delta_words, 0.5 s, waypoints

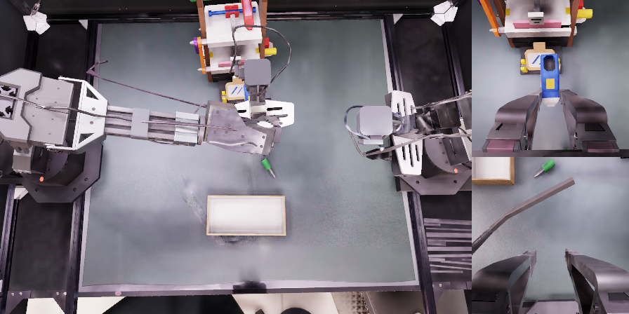R 261 607 152, -37 93 0, 0 0 100, 30. L 36 667 260, -5 82 57, 100 1 8, 19. Camera 802, 0 98 21, 100 0 0

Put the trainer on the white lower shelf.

R right 3 down 8 near 4 ccw 1 tipright 2 close 1 L right 11 down 10 away 83 tipaway 1 close 19
